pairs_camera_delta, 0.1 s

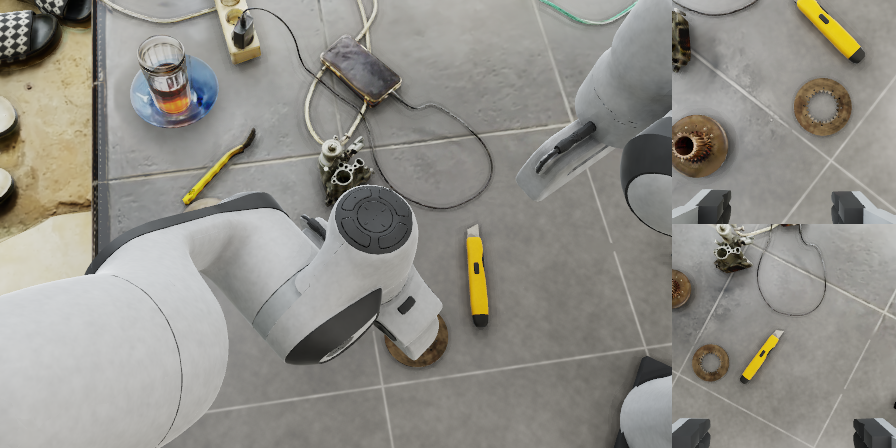R 278 -71 756, -3 38 92, 81 -53 25, 78. L 33 99 834, 0 37 93, 71 66 -26, 55. Camera 994, 0 -38 -92

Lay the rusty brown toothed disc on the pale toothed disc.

R: position x=+33 y=-20 z=+8 rotation rx=-0.1 ry=+4.5 rz=+5.8 | L: position x=+24 y=+9 z=+39 rotation rx=-0.9 ry=-0.4 rz=-1.0 grip=+4
